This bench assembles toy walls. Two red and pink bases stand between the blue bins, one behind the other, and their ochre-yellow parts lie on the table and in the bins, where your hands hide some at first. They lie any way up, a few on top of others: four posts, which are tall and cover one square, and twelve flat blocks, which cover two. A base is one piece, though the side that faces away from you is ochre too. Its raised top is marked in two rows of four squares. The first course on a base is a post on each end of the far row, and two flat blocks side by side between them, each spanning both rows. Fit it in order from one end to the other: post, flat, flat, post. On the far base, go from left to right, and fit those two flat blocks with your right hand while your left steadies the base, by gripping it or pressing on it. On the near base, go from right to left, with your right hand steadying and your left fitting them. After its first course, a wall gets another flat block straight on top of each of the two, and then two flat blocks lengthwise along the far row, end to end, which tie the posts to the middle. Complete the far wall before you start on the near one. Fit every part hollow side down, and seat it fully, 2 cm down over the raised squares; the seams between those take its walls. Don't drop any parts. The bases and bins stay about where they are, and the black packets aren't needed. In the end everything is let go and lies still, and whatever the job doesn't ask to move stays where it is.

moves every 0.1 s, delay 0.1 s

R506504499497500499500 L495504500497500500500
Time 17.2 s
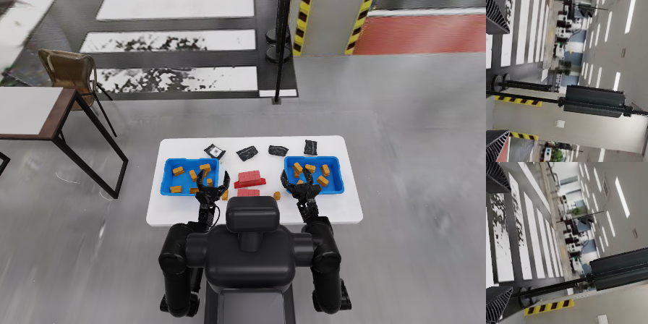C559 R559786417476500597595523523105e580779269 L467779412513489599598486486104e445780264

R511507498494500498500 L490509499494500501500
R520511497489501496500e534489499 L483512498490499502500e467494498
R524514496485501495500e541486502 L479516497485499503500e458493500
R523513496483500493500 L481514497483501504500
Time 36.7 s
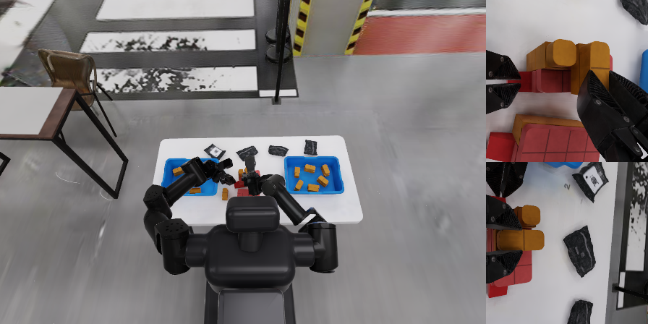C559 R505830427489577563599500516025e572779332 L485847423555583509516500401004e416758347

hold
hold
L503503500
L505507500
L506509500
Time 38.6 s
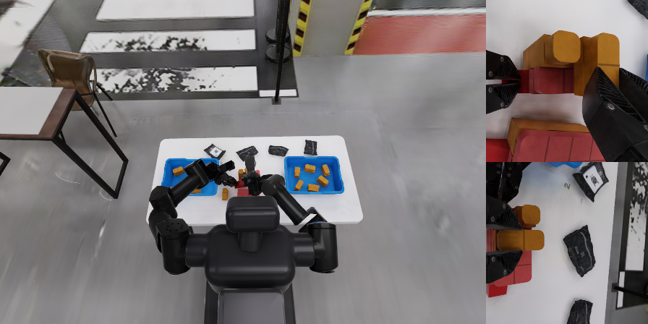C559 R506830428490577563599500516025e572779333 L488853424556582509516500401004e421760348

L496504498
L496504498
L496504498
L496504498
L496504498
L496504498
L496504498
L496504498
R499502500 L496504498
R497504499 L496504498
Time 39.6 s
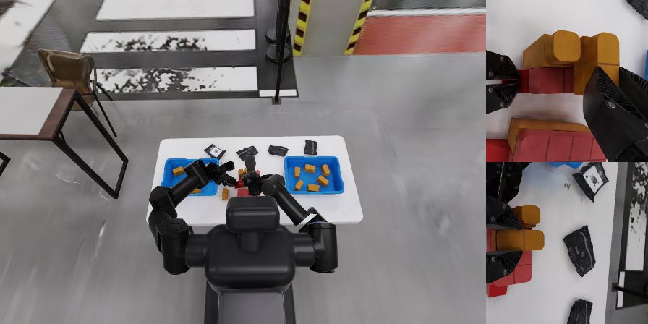C559 R506830428490577563599500516025e572779333 L488853424556582509515500401004e421760348

R496505498 L496504498
R496505497e504497504 L496504498
R497506498e507496506 L496504498
R501506500 L496504498
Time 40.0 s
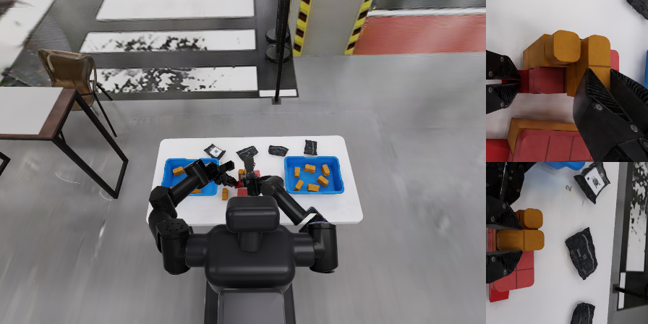C559 R504832427490577563599500516025e573779333 L488853424556582509515500401004e421760348

R500505500 L496504498
R499505500 L496504498
R500504500 L496504498
R500504500e506496506 L496504498
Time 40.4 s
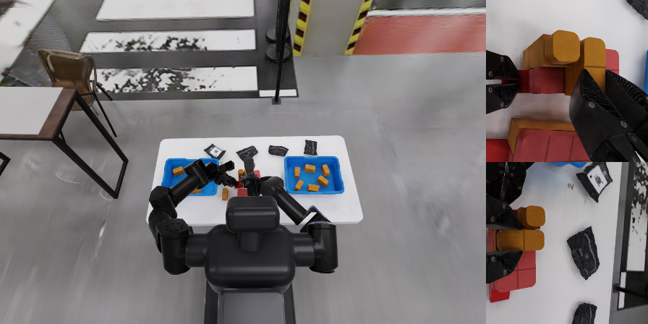C559 R505834427490577563599500516025e574778334 L488853424556582509515500401004e421760348

R499504500e507495507 L496504498
R501505501 L496504498
R500507500 L496504498
R500508500 L496504498
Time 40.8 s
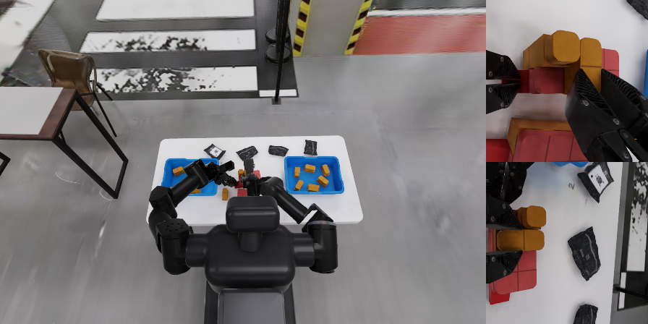C559 R504835427490577563599500516025e575777336 L488853424556582509515500401004e421760348

R500507500 L496504498
R500507499 L496504498
R500508499e504497504 L496504498
R501507498e505497505 L496504498
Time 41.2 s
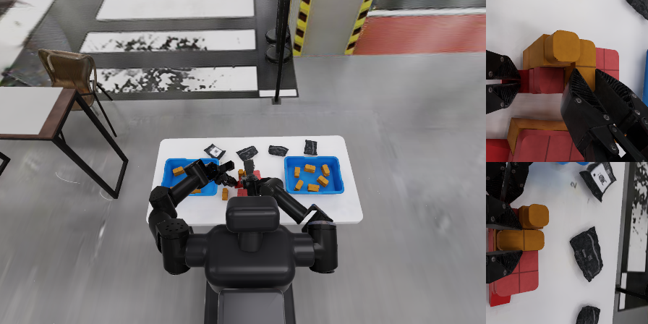C559 R504838427490577563599500516025e576777336 L488853424556582509515500401004e421760348

R501504499 L496504498
R501503498 L496504498
R501503498 L496504498
R501503498 L496504498
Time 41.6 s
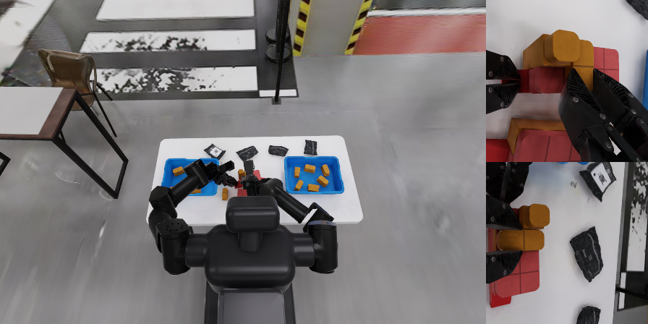C559 R504838427490576564599500516025e577776337 L488853424556582509515501401004e421760348

R501503498 L496504498
R501503499 L496504498
R501503499 L496504498
R501503499 L496504498
R500500500 L496504498
L496504498
L496504498
L496504498
L496504498
R500500500500500500514 L496504498
R500500500500500500514 L496504498
R500500500500500500512 L496504498
